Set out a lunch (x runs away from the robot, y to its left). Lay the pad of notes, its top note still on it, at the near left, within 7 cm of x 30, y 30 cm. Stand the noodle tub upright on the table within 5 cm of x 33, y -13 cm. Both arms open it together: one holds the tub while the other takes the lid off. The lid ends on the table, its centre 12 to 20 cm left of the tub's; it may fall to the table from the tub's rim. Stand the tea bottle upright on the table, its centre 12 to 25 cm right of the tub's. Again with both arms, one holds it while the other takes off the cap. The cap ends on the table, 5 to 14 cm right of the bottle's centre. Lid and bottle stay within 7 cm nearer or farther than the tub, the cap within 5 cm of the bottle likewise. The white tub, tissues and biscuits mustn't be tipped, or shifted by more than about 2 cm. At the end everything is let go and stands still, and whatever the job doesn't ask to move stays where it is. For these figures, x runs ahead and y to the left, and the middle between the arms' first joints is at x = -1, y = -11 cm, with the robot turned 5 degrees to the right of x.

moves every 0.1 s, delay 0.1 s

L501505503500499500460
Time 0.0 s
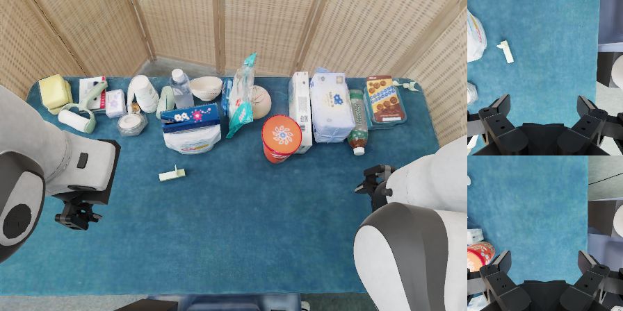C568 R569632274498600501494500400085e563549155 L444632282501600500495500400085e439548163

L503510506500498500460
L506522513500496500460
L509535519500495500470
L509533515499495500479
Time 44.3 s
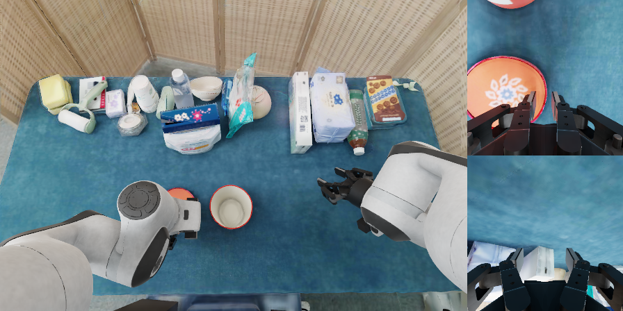C568 R577688312465574557413497450055e566547224 L468698274500600499503499400021e447542215

R534497515499518499500 L503498502
R538498516498520499500 L503491503
R531498513499516499500 L503491502
R531498514499516500500 L503477502
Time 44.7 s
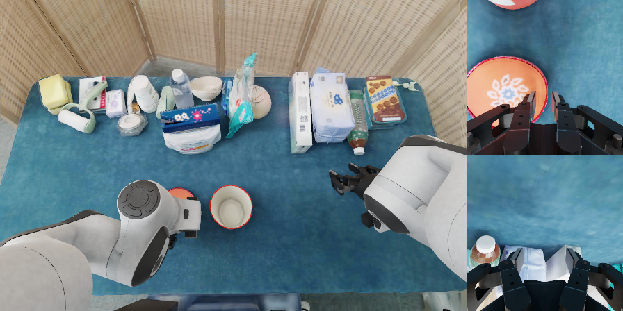C568 R587687317477575562406498467055e566548227 L468697275500600499503499400021e447542214

R533498514499517500500 L504465501
R534498514499517500500 L505459501
R532498513499516499500 L505456500
R529498511499514499500 L504459499
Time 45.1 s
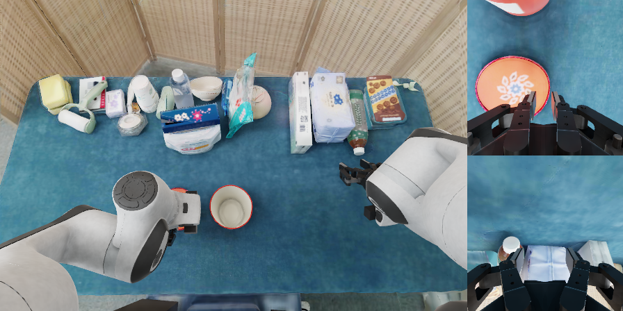C568 R595687321488576564402499482055e566549230 L469689276500600498504498400021e446541205

R525499510499512500500 L503465498
R521499508499510500500 L502472498
R519499506500509500500 L501478498
R516498504500508500500 L501484498
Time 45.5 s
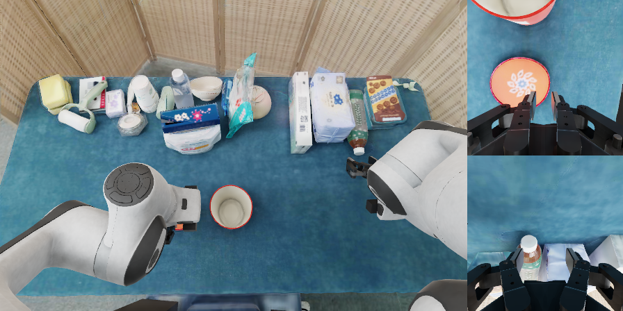C568 R601687324495577564400500493055e565551233 L470679276500600499504499400021e444540192

R514498503500506500500 L501488498
R513497503500505500500 L501490498
R512497503500505500500 L502490499
R512497503500506500500 L502490499
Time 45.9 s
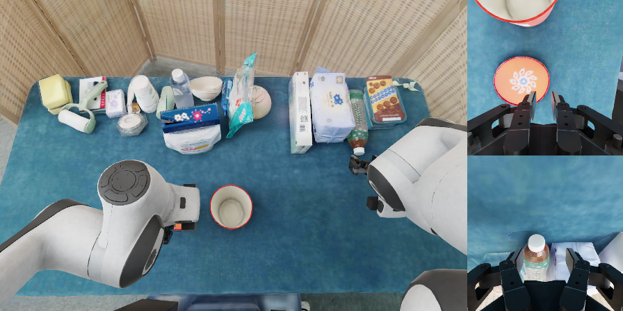C568 R603687325499577564400500498055e565552235 L470675276500600499504499400021e443541187

R512497502500506500500 L502490500
R510497501500504501500 L502493499
R508498500500503501500 L502496499
R507498499 L501498499
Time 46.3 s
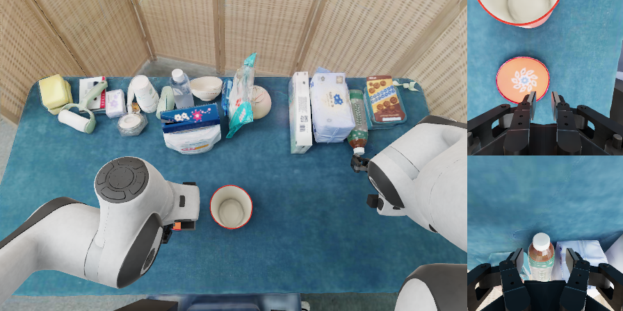C568 R605687326501577564400500502055e565553236 L470672276500600499504499400021e442541184

R506497499
R506497499
R506497499
R506497499
R506497499
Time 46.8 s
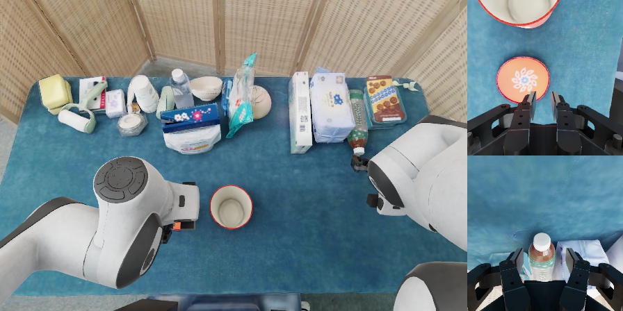C568 R605687327501577564400500502055e565553236 L470672276500600499504499400021e442542184

R506497499
R505497499
R503498499
R500498499
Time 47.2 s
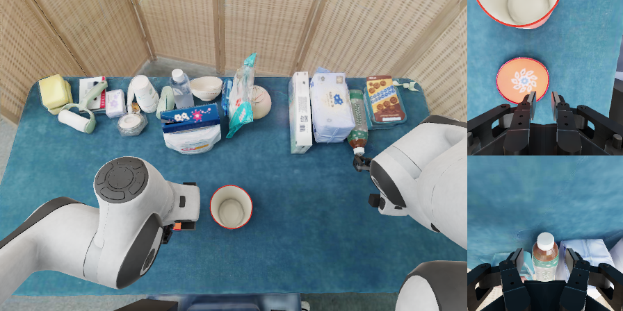C568 R607687327502577564400500504055e565553236 L470672276500600499503499400021e442542184

R498498499
R496499499
R496498499
R496501502
R495504504
R495511509
R494518513
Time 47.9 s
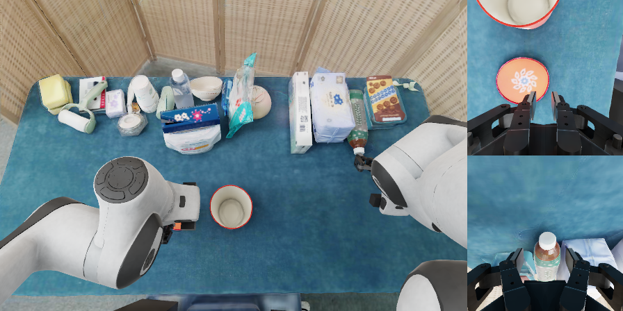C568 R607687327503577564400500504055e565553237 L470672276500600499503499400021e442542184

R495523517
R495524518
R496522517
R497518515
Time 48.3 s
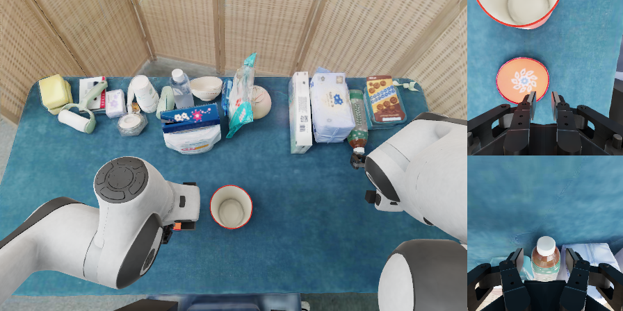C568 R607692330503578563400501504055e564556241 L470672276500600499503499400021e442542184

R497514514
R497511513
R497510512
R496508510
